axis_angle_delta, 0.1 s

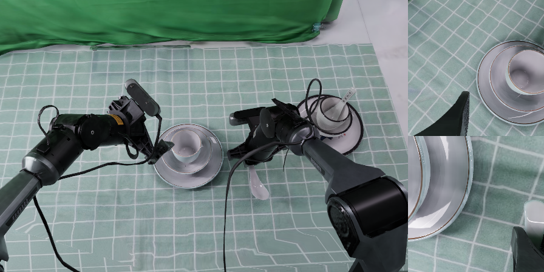R 325 -145 44, 0 13 -99, 24 -96 -12, 14. L 349 79 173, 42 -46 -78, -78 -62 -5, 98. Camera -12 -10 885, 43 -3 -90, -1 -100 2

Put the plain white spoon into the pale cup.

right position: 0.4 2.0 2.8; rotation: 0.42 -0.90 0.13 11.1; gripper: 0.0
left position: 0.7 3.4 2.0; rotation: -0.14 -0.57 0.81 6.1; gripper: 9.9
